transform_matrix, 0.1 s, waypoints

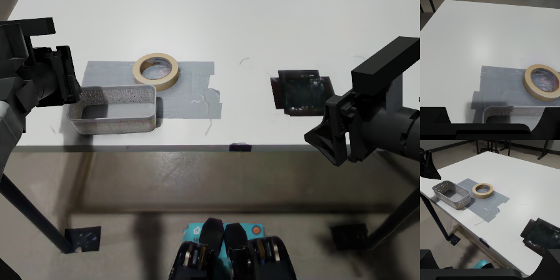R 396 -135 177, 69 58 -44, 64 -77 -1, 46. L 559 322 101, 84 0 -54, 3 -100 5, 43. Camera 71 31 611, 58 1 -81, 0 -100 -1
right matrix: 0.342 0.639 0.689 0.396 0.275 -0.769 0.577 -0.135 0.899 -0.008 -0.438 0.177; gripper: 0.046
left matrix: 0.544 0.029 0.839 0.559 0.059 -0.998 -0.004 0.322 0.837 0.052 -0.544 0.101; gripper: 0.043

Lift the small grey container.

right matrix: 0.336 0.646 0.686 0.396 0.278 -0.763 0.583 -0.135 0.900 -0.005 -0.436 0.177; gripper: 0.045
left matrix: 0.571 0.068 0.818 0.543 0.094 -0.995 0.017 0.329 0.816 0.068 -0.575 0.104; gripper: 0.044
